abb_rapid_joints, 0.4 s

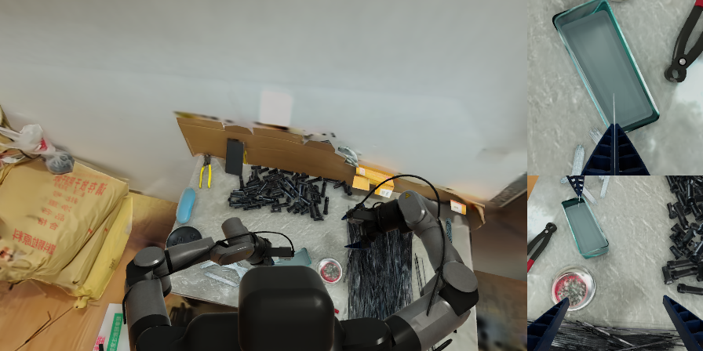R joints -46 -73 46 -65 59 -75 -6, 394 -311 172, 2 59 -81, 100 -4 0, 97. L joints -58 31 -69 -89 -111 -57 -62, 323 -48 61, -2 -43 -90, -100 5 0, 0. Camera -12 15 1313, 49 -3 -87, -4 -100 2
T_ROB_R: MoveAbsJ [-45.8,-73.1,46.0,-65.5,59.3,-75.1,-5.7], vmax, fine, tool0;
T_ROB_R: g_MoveTo 97.4;
T_ROB_L: MoveAbsJ [-58.4,31.0,-69.0,-89.0,-111.0,-56.8,-62.0], vmax, fine, tool0;
T_ROB_L: g_MoveTo 0.3;

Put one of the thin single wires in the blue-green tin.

T_ROB_R: g_MoveTo 97.6;
T_ROB_L: MoveAbsJ [-58.9,21.2,-69.4,-85.2,-124.0,-57.3,-84.7], vmax, fine, tool0;
T_ROB_L: g_MoveTo 0.0;
